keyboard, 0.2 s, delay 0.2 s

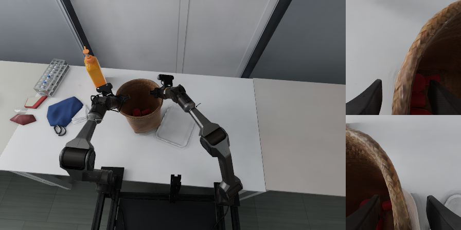R -49 861 634, -38 74 55, 93 31 22, 51. L -269 864 574, 5 81 58, 93 -24 26, 50. Camera 1073, 2 87 50, 100 -2 0

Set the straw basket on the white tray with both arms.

R> x1
